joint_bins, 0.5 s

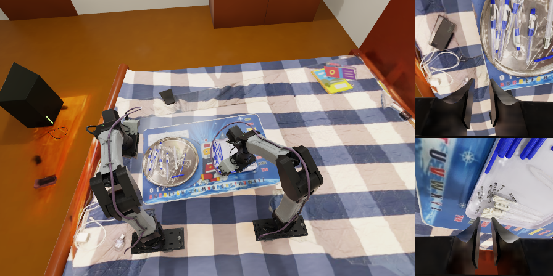R joints 24 98 61 -51 2 -92, 290 -165 51, 5 -2 -100, 90 44 4, 17. L joints 16 98 83 -60 8 25, 330 336 142, 29 -7 -95, -18 -98 1, 24. Camera -142 41 981, 53 -3 -85, -9 -100 -2

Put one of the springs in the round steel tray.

129 128 127 129 129 129 49 128 128 128 128 128 128 71
